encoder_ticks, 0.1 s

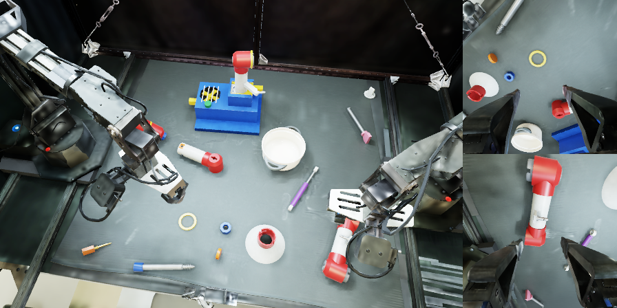R joints 36 -16 41 0 62 -46, -146 -269 113, -1 2 -100, 10 99 1, 51. L joints -24 -1 18 -1 65 99, -146 129 156, -7 -13 -99, 55 82 -15, 59. Camera -426 -59 777, 53 9 -84, 15 -99 -2
2463,1863,2518,2044,2758,1520,51,1774,2037,2255,2040,2784,3180,59

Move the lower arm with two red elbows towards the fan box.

2487,1919,2537,2044,2693,1643,52,1721,2119,2199,2034,2794,3303,59
